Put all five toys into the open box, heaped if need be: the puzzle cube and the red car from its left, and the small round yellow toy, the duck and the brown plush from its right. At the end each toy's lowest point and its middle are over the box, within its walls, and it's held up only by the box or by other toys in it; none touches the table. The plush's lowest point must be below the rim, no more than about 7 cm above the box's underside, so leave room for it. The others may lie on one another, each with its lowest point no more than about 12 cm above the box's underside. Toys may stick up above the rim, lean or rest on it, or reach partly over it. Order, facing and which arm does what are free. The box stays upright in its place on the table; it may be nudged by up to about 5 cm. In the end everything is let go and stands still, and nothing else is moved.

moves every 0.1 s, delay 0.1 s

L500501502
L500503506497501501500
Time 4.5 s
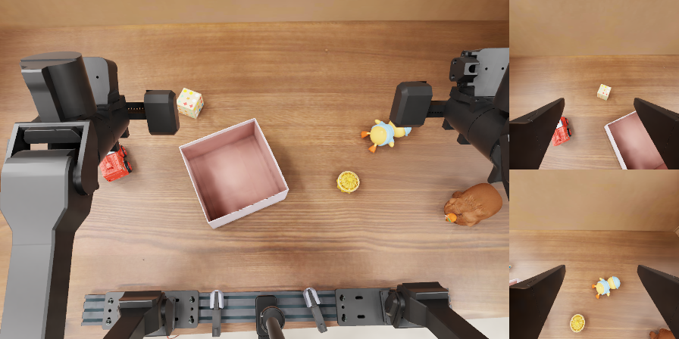C572 R576614330498561579600500503086 L451618325498565576600500502086

L502506513495502502500
L503510519492504502500
L503515525490505503500
L503519529488505504500
L505525532487506504500
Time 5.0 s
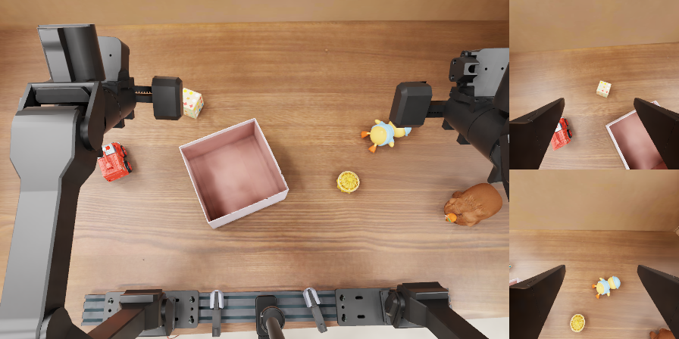C572 R576614330498561579600500503086 L453623334500574567600503496086

L506530534486507504500
L507536535485508504500
L508541534484508504500
L508546531484509504500
L508549528484509503500
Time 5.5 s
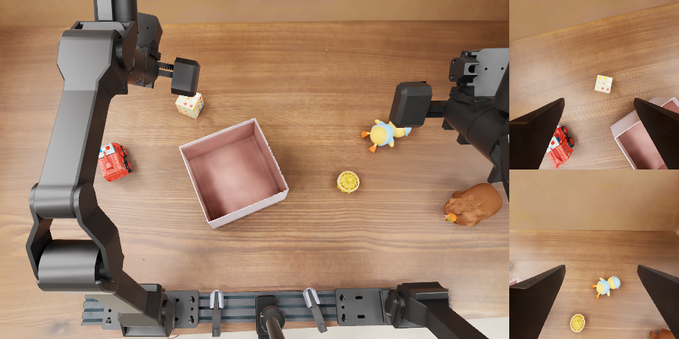C572 R576614330498561579600500503086 L456641350502589545598506482086

L508550524485508503500
L507549519486508502500
L507546514488508502500
L506541510489507502500
L505535507491505501500
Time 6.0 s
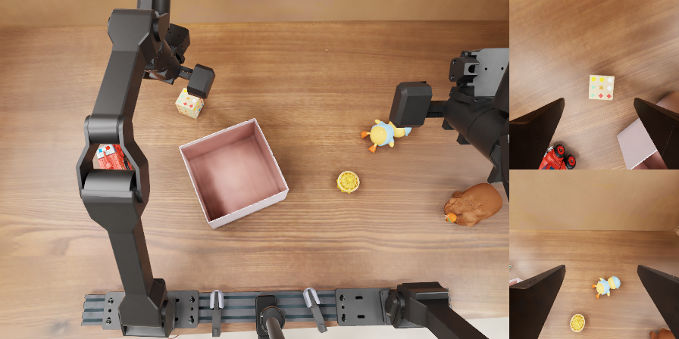C572 R576614330498561579600500503086 L459666359504598521594503466086

L503525505494503501500
L500515503497502500500
L500505501
hold
hold
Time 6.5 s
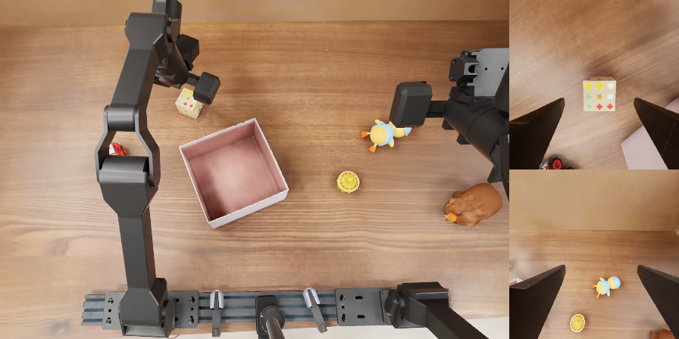C572 R576614330498561579600500503086 L461676361505599512592501462086

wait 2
L500505499498499501500
L500511498497499501500
L500516498496499500500
L500515498496499500500
L501514499498500500478
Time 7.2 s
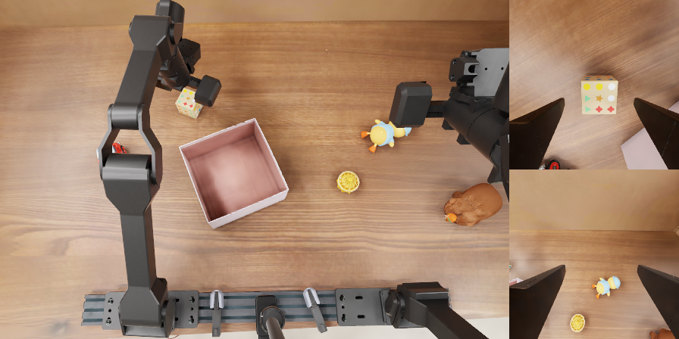C572 R576614330498561579600500503086 L461680360504600508593500462086

L500513500500500500478
L499515501500500500490
L499515500500500500510
L500509500500500500465
L501505500500500500468
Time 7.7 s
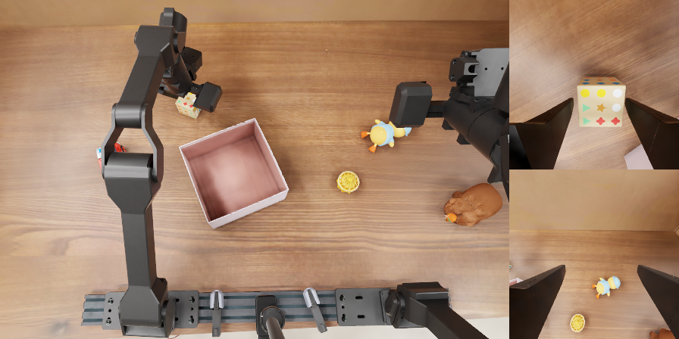C572 R576614330498561579600500503086 L461687360504600507593499463056

L500500501500500500483
L500502499499500500487
L499500500500500500487
L500498500500500500487
L500490499
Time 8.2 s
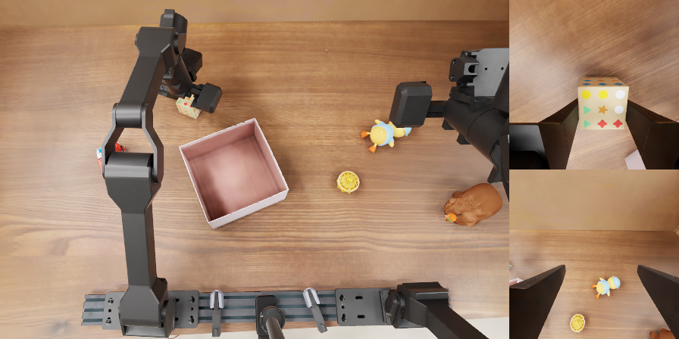C572 R576614330498561579600500503086 L461687360504600507593499463045

L500479500
L503466494501494500490
L506459487501489500490
L510460477500486500490
L511464471500486499490
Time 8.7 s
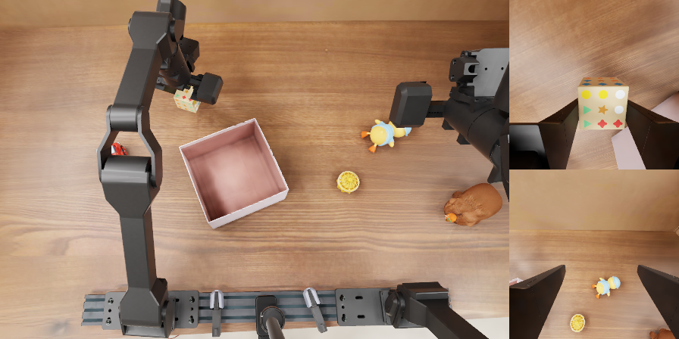C572 R576614330498561579600500503086 L462673357503600508596499472045

L513469466499486499490
L513470466500486499490
L509483479500492500490
L502495493500497500490
hold
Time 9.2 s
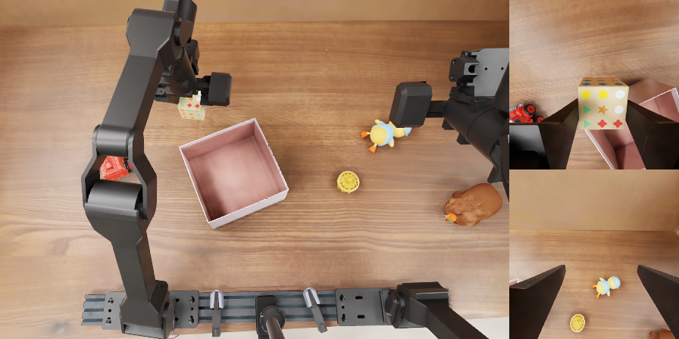C572 R576614330498561579600500503086 L468660344502600508600499492045

hold
hold
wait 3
L502499498
L507499492500497500490
L515497484500494500490
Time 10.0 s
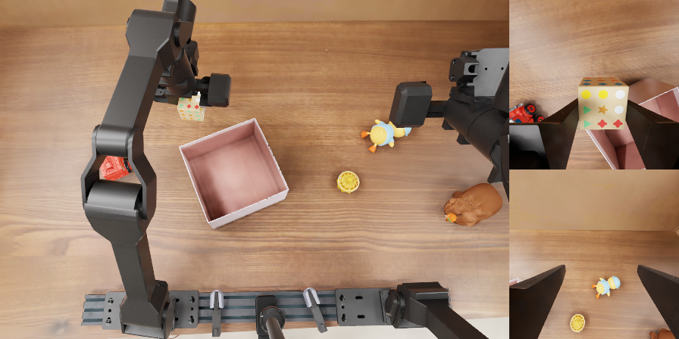C572 R576614330498561579600500503086 L468660343502600508600499492045

L521495475500491499490
L525495468499489499490
L526496461499487499490
L525497456500487499490
L523500452500486499490
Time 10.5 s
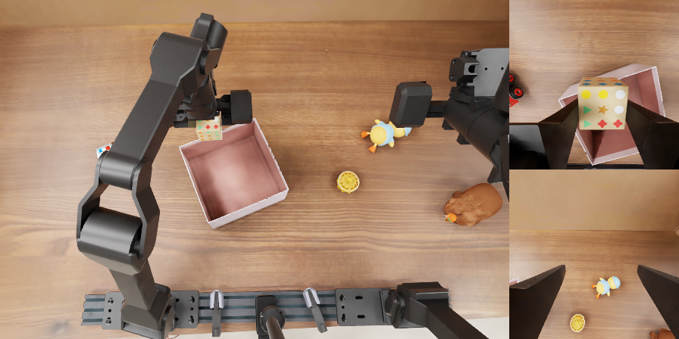C572 R576614330498561579600500503086 L480658328500600507600499509045

L519502451500486499490
L515504451500486499490
L510506454500487499490
L506507459500488499490
L504507466500490500490
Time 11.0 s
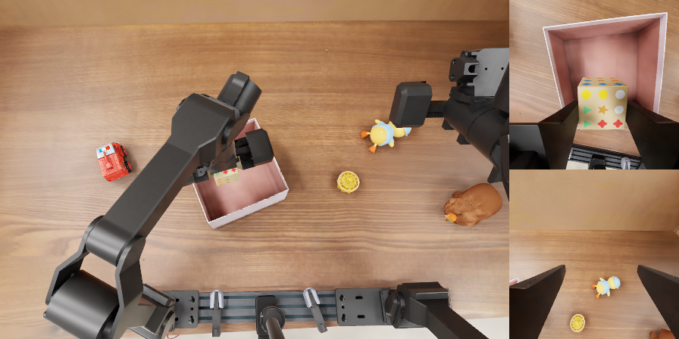C572 R576614330498561579600500503086 L488659305498600507595499532045

L502505475501492500490
L500504485500496500490
L500501494
hold
hold
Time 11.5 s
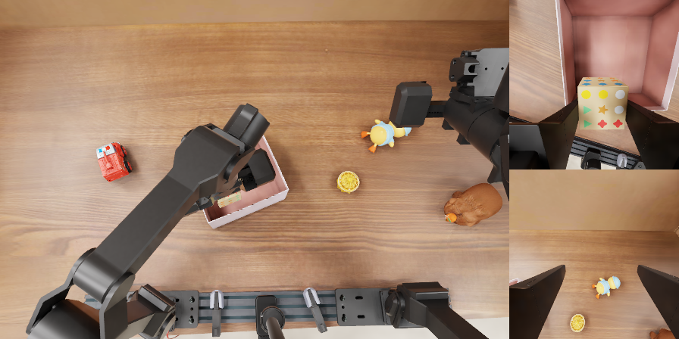C572 R576614330498561579600500503086 L488660296497600508592500540045

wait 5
L503504502
L508509503
L507509503
L503510501
L501513501
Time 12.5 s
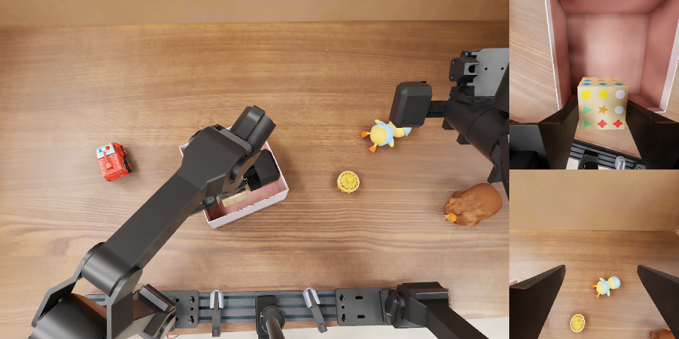C572 R576614330498561579600500503086 L491663297497600508592499540045

L500516500
L500513500
L500513500
L500514500
L501516500
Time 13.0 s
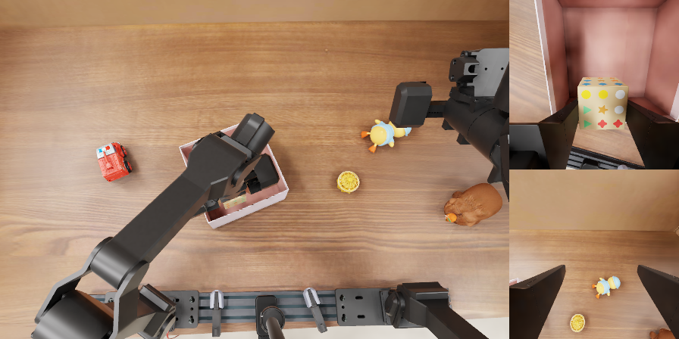C572 R576614330498561579600500503086 L491669297497600508592499540045

L500513501
L500513500
L500514500
L501515500
L500513501
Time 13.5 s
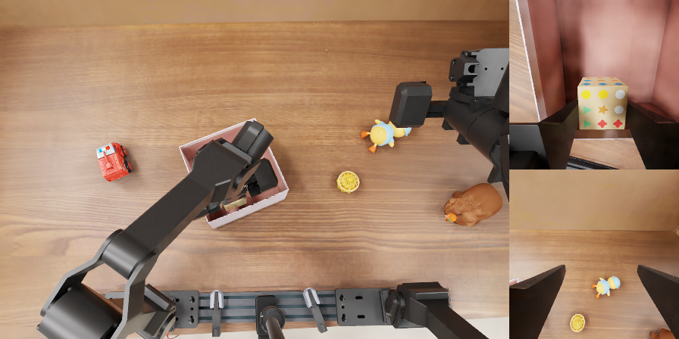C572 R576614330498561579600500503086 L491676297497600508592499540045

L500513500
L500515500
L500516500
L500513500
L500507500501500500514
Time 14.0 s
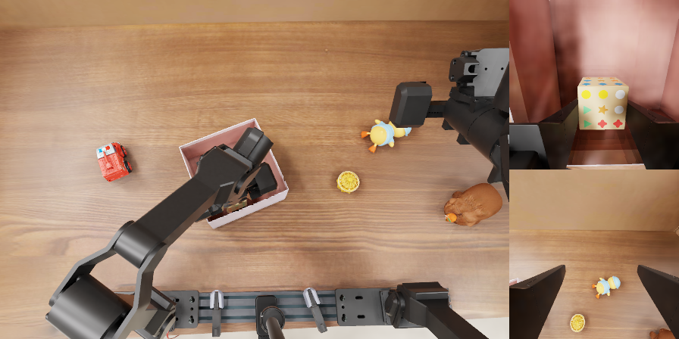C572 R576614330498561579600500503086 L491683297497600508592499540045

L500503500501500500514
L500501500500500500512
L499501500
L499490500
L499479499
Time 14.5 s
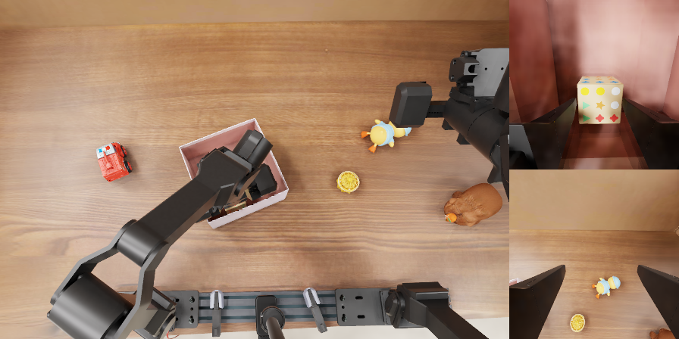C572 R576614330498561579600500503086 L491684297498600509592499540057

L498462500
L495452500
L481452504500499500529
L467459509500498500529
L476478506500499500516
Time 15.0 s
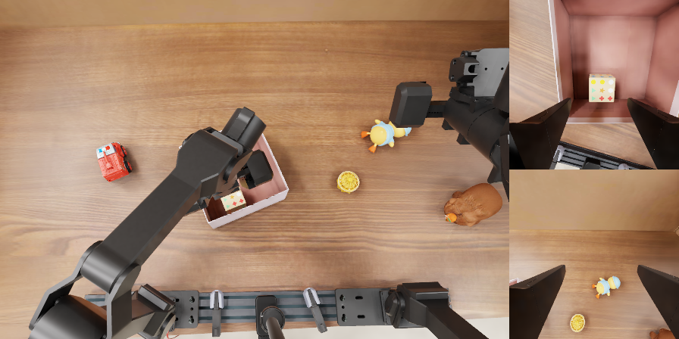C572 R576614330498561579600500503086 L486664298497600508591499541079

L493493501
L502501499
hold
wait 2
L497501502
L488502510499499500500
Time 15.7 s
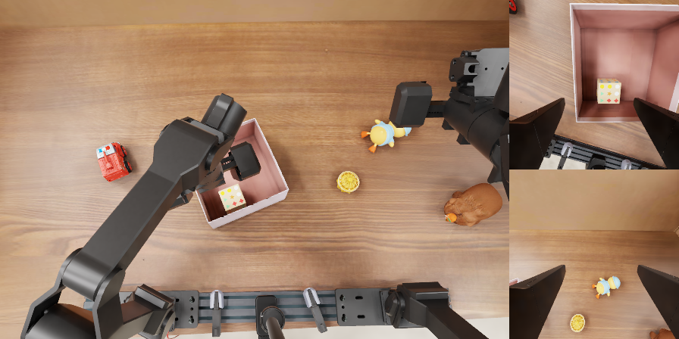C572 R576614330498561579600500503086 L482661299498600509591499541085

L476503520499499501500
L463505529498499501500
L451507532497499501500
L440509532497499501500
L432511529498498500500
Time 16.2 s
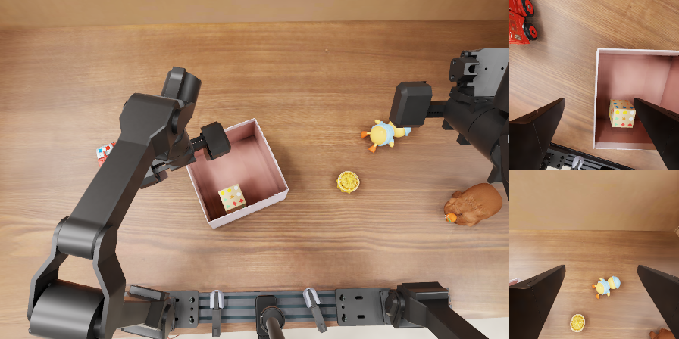C572 R576614330498561579600500503086 L465663311497600505590501543085

L426512524498498499500
L424512515498498499500
L428511507498499499500
L437511501
L452509498499499499500
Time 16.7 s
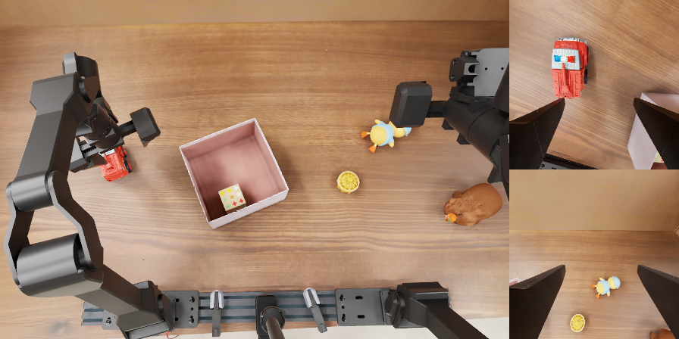C572 R576614330498561579600500503086 L429669318500600501589500546085

L471506498
L488502500
hold
hold
hold
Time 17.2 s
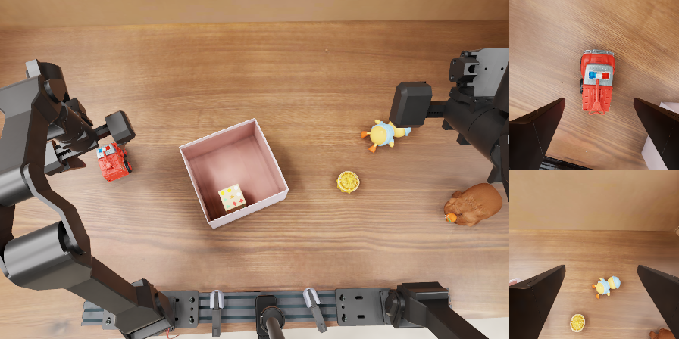C572 R576614330498561579600500503086 L419671317501600500588499547085

hold
L499505502500502500500
L497511504500504501500
L498510503500504501500
L498511501
L499513500
L500515500
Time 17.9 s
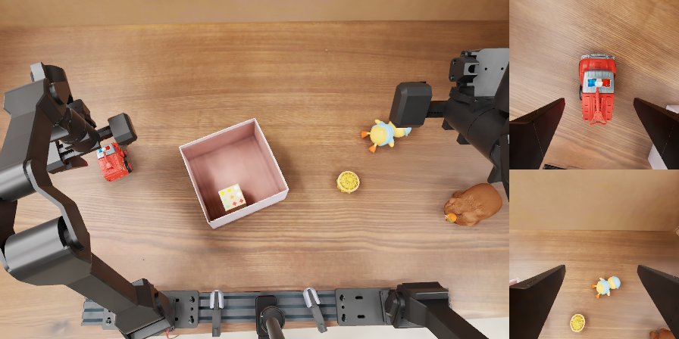C572 R576614330498561579600500503086 L418676318500600501590499543085

L500515500500500500479
L499515500500500500479
L500515501500500500490
L501509501500500500477
L500504499500500500464
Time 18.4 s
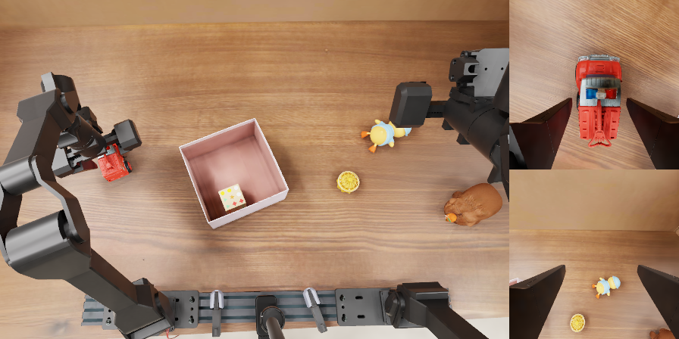C572 R576614330498561579600500503086 L418683319500600501590499543060

L500501499500500500479
L500502499499500500487
L500501500499500500487
L500498500500500500487
L501489499
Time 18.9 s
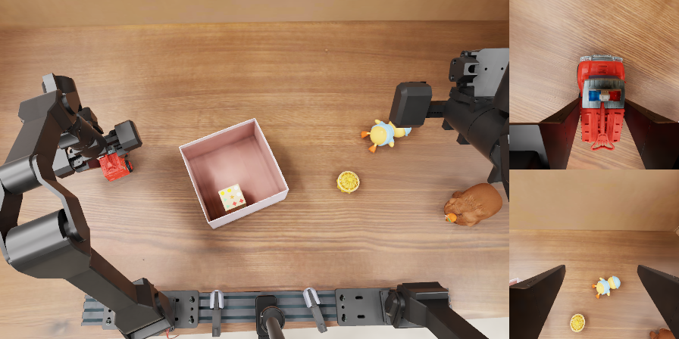C572 R576614330498561579600500503086 L418683319500600501590500543045

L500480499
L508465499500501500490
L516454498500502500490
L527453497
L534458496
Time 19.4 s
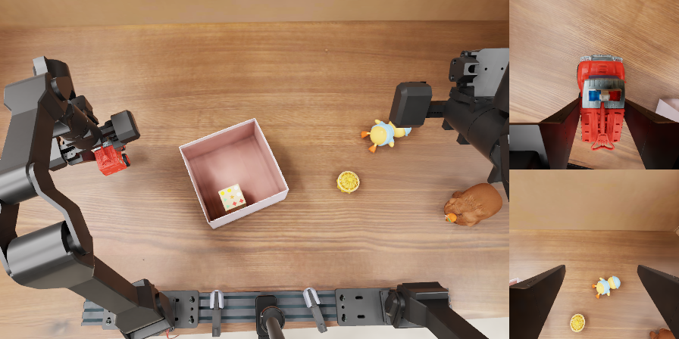C572 R576614330498561579600500503086 L422669318500600500591500541038

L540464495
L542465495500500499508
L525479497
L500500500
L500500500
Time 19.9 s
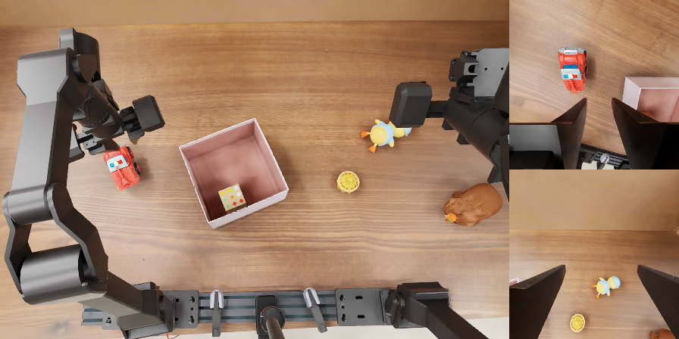C572 R576614330498561579600500503086 L438654317501600501591499542030

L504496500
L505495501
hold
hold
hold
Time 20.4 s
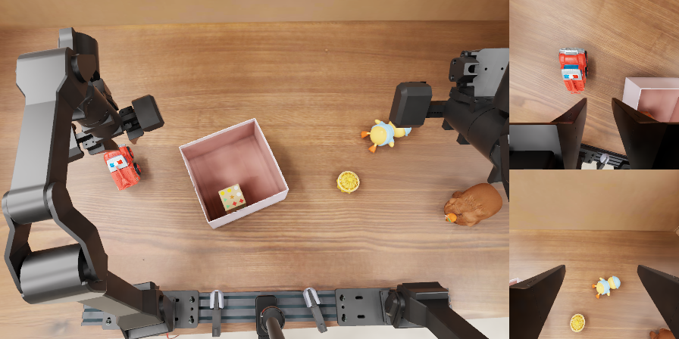C572 R576614330498561579600500503086 L438653317501600500591499542030

hold
L496504498500501500540
L491507496500501500540
L488509495500501500540
L488508496500500500520
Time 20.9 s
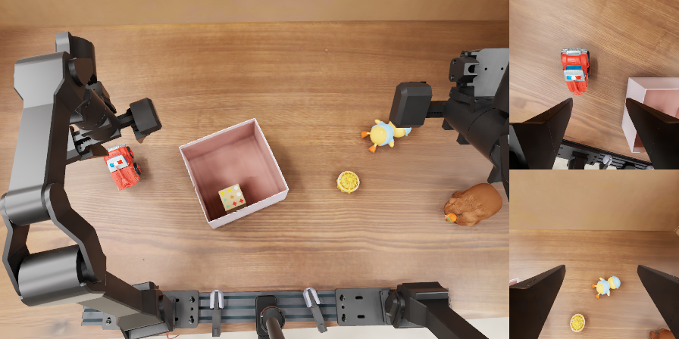C572 R576614330498561579600500503086 L436655316501600500591499541072

L491507497500500500507
L492507497
L492508497500501500500
L492509497
L493508497
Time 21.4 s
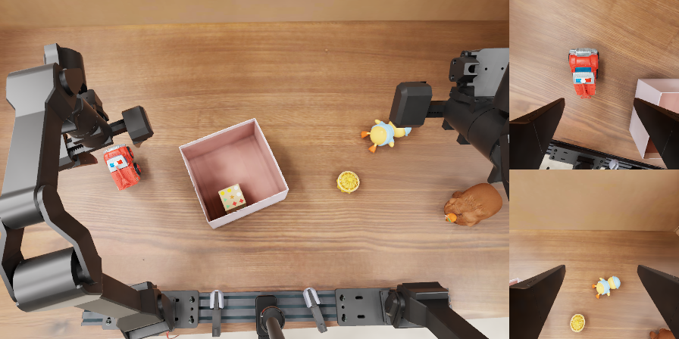C572 R576614330498561579600500503086 L432659314501600500592499540085

L493508497
L493506498
L494505499500501500500
L496504498
L497505498
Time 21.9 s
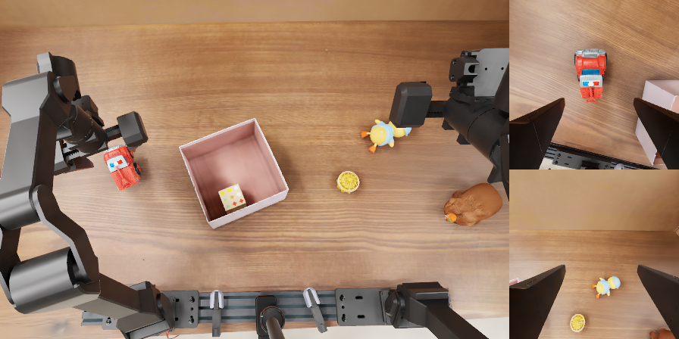C572 R576614330498561579600500503086 L428662313501600501592499539085

L498506499
L498505500
L498504499
L498505499
L498505499
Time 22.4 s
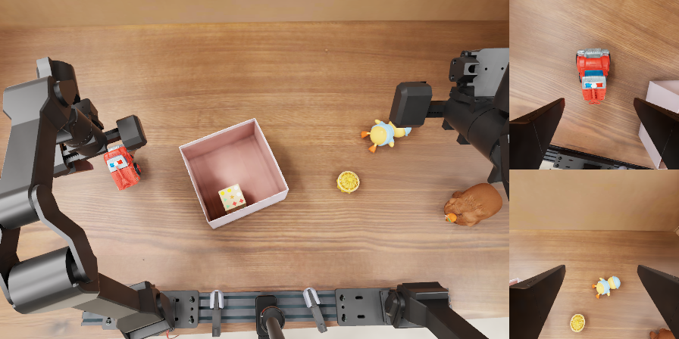C572 R576614330498561579600500503086 L427665313501600500592499539085

L498504500
L498504499
L498505499
L498505499
L498504500
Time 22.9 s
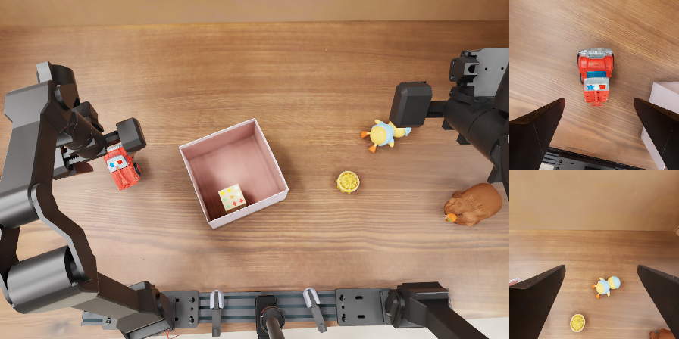C572 R576614330498561579600500503086 L426667312501600501592499539085

L498505499
L498504499
L499503499
hold
hold
